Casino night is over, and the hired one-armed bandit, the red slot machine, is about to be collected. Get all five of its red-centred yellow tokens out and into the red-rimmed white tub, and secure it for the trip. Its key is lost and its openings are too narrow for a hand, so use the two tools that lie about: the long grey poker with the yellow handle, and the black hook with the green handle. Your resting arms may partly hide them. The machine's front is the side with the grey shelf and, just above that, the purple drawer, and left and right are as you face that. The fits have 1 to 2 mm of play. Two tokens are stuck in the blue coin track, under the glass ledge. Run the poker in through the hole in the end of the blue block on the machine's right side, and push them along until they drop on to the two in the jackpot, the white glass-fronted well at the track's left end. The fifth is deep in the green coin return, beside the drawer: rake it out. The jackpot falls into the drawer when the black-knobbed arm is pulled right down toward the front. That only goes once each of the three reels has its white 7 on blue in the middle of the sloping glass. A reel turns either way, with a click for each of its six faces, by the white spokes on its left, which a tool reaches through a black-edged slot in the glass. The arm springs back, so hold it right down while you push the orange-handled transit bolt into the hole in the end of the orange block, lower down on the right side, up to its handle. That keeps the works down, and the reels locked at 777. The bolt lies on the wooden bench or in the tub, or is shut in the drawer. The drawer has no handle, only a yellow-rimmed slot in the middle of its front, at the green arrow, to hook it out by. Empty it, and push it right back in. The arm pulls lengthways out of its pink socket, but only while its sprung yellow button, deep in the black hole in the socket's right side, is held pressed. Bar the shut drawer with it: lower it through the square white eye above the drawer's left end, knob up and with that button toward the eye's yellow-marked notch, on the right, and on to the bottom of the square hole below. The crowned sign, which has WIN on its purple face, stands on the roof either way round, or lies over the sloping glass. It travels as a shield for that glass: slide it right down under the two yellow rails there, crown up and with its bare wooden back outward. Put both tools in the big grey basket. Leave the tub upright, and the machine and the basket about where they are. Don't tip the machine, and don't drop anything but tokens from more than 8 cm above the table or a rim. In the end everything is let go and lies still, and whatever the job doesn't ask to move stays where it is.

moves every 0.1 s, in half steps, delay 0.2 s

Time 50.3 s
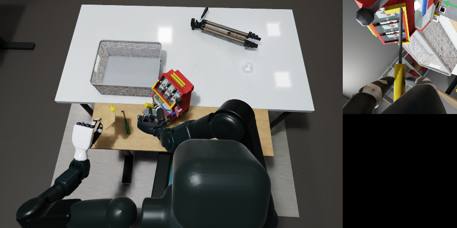C567 R477706350490536593433566467016e537631304 L419730343551515585473409533004e382707247

R485502510513490498490
R493508508507492501490
R500512509504494500490
R503516512503494501490
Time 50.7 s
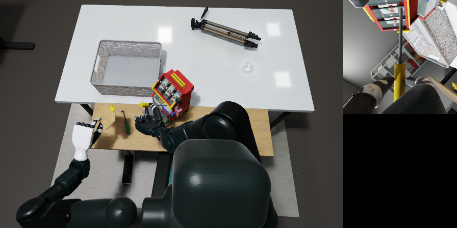C567 R473705350481527595437570468016e534632303 L419730343551515585473409533004e382707247

R503516510504494500490
R503516512502496499490
R501514506
R501508502
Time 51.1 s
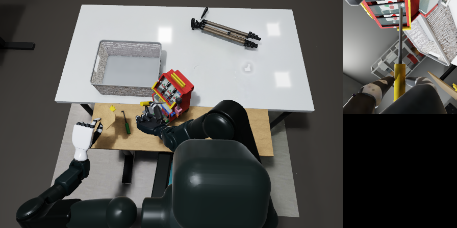C567 R473706353478523595438571468016e534635306 L419730343551515585473409533004e382707247

hold
hold
hold
R503506505503496501490
R506510508505494502490
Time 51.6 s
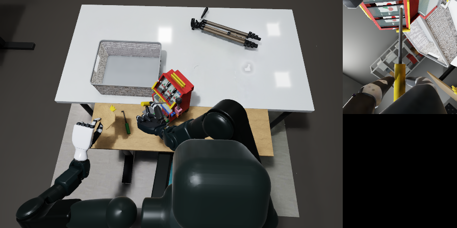C567 R473707353477523595438571468016e534636307 L419730343551515585473409533004e382707247

R511512508
R510514506501496502490
R509512509504494503490
R512514510503496501490
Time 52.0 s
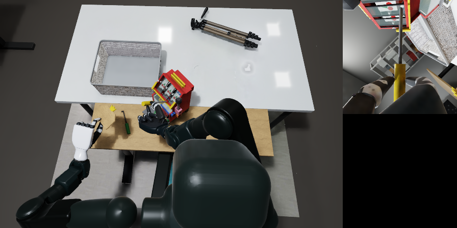C567 R474709354474520594439572467016e535638308 L419730343551515585473409533004e382707247

R510510506
R504502505
hold
hold
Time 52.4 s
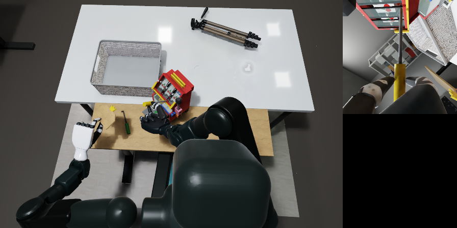C567 R475711355471519594439572467016e536640311 L419730343551515585473409533004e382707247

hold
R505498502
R505498502
R509502505
R510506506
R511508508
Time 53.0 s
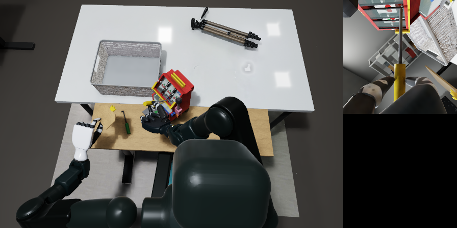C567 R475711355471519594439572467016e536640311 L419730343551515585473409533004e382707247

R511510508
R507506505
R504504503
hold
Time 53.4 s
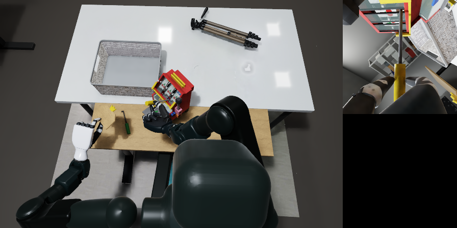C567 R477712356471519594439572467016e537641312 L419730343551515585473409533004e382707247

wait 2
R508510507
R516520514
R525530519
R525532519
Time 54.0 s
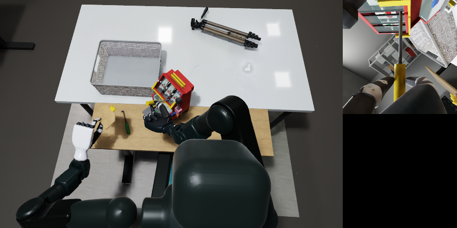C567 R478714357470518594440572466016e538642313 L419730343551515585473409533004e382707247

R525532519
R525532519e532536529
R516520514e527526523
R513512509
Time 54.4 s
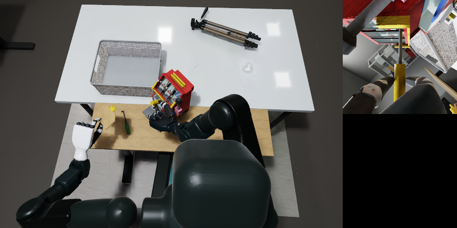C567 R482719360469518593440572466016e540646317 L419730343551515585473409533004e382707247

R488482490
R468456476
R455440466
R452436466
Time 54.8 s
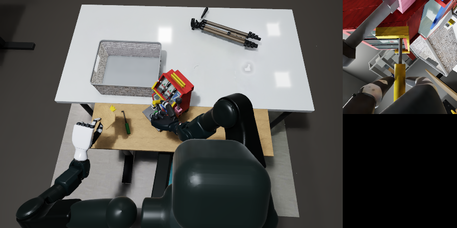C567 R483720361472520594438571466016e543648318 L419730343551515585473409533004e382707247

R454454487
R457470508
R468482520
R476490514
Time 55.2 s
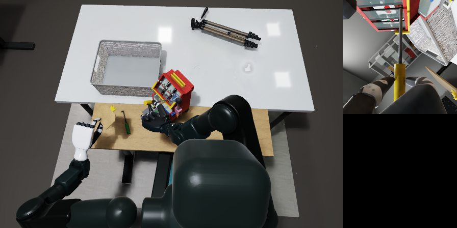C567 R475711357471519594438571466016e539641313 L419730343551515585473409533004e382707247

R484496512
R488502512
R491504513
R493506512
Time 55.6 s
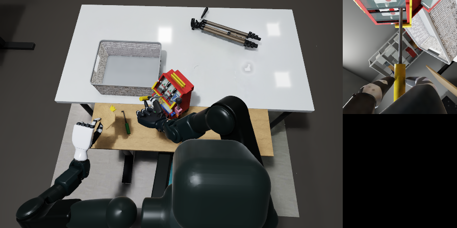C567 R471709360471518594438571467016e537641312 L419730343551515585473409533004e382707247

R493510512
R493510512
R495508509
R497506504
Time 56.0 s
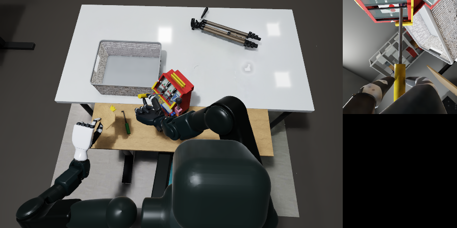C567 R469709363471518594438572467016e537642313 L419730343551515585473409533004e382707247

R498504501
R499504498
R499504498
R499504498
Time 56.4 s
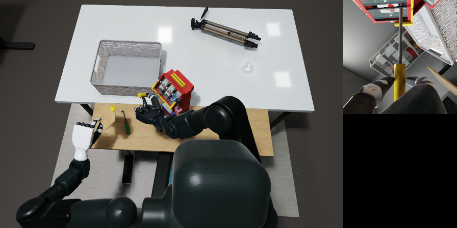C567 R469710364471518594438572467016e536643313 L419730343551515585473409533004e382707247

R499504498
R499504498
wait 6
R503504501
R506510504
R506510504
R507508505
R505506506
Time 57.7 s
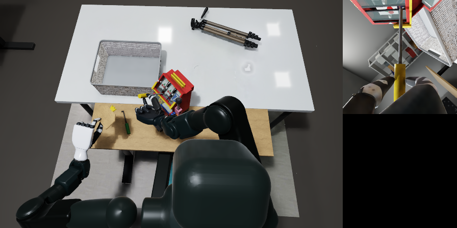C567 R469711364471519594439572467016e536644314 L419730343551515585473409533004e382707247

R507506505
R504502505
hold
hold
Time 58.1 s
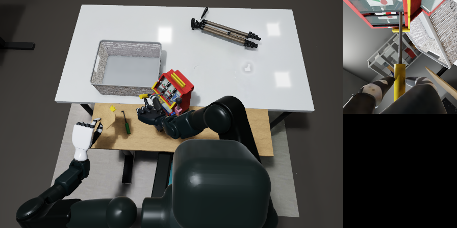C567 R470713365471519594440572466016e537645315 L419730343551515585473409533004e382707247

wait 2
R509508509
R517520516
R523530520
R526530521
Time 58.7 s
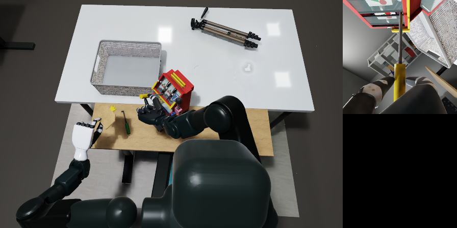C567 R471714365470519594440572466016e537646315 L419730343551515585473409533004e382707247

R526528521
R527528523
R519518515
R511508508
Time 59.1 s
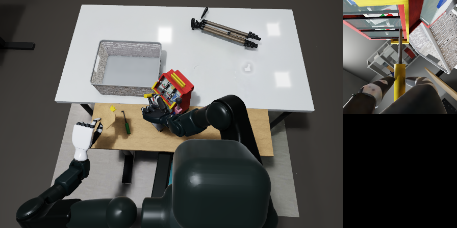C567 R475719369470519593440572466016e539650318 L419730343551515585473409533004e382707247

R490484494
R479468484
R469458477
R465452475
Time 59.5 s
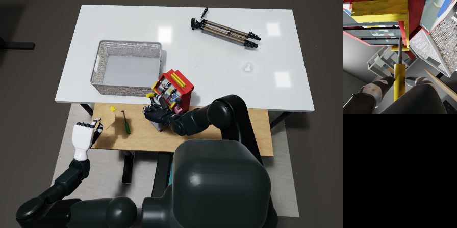C567 R476720370471519594439572466016e540651319 L419730343551515585473409533004e382707247

R489482492e503492496
R512512510e516516514
R530536521
R537544526
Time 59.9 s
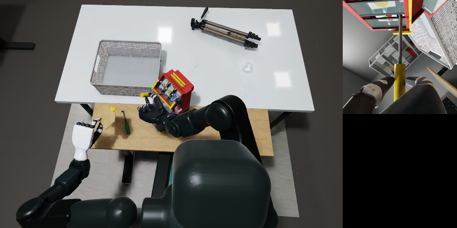C567 R471715367470518594439572467016e539648317 L419730343551515585473409533004e382707247

R524528517
R513512509
R491486495
R479468484
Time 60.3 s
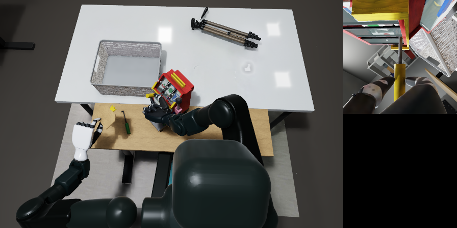C567 R476721370470519594440572466016e541652320 L419730343551515585473409533004e382707247

R471458476
R465452475
R476470483
R488484490
